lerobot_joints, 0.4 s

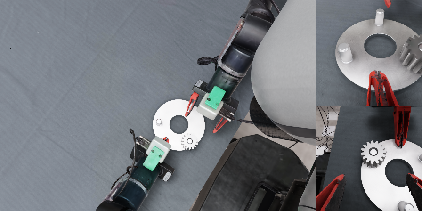R joints -3 137 -34 -53 -54 11, 184 -27 66, -2 72 -69, 100 2 0, 68. L joints 9 129 -56 24 19 31, 234 66 17, 1 -87 -50, -100 1 -2, 0. Camera 200 150 708, 14 -22 -96, -84 -54 0
{"right_j1.pos": -3.4, "right_j2.pos": 136.6, "right_j3.pos": -34.2, "right_j4.pos": -52.8, "right_j5.pos": -53.6, "right_j6.pos": 10.7, "right_grip.pos": 69, "left_j1.pos": 9.2, "left_j2.pos": 128.7, "left_j3.pos": -55.7, "left_j4.pos": 24.1, "left_j5.pos": 19.0, "left_j6.pos": 31.4, "left_grip.pos": 0}

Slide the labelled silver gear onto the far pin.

{"right_j1.pos": -4.6, "right_j2.pos": 110.9, "right_j3.pos": -32.2, "right_j4.pos": -42.1, "right_j5.pos": -37.9, "right_j6.pos": -3.2, "right_grip.pos": 69, "left_j1.pos": 9.7, "left_j2.pos": 128.3, "left_j3.pos": -56.0, "left_j4.pos": 24.8, "left_j5.pos": 20.0, "left_j6.pos": 30.8, "left_grip.pos": 0}
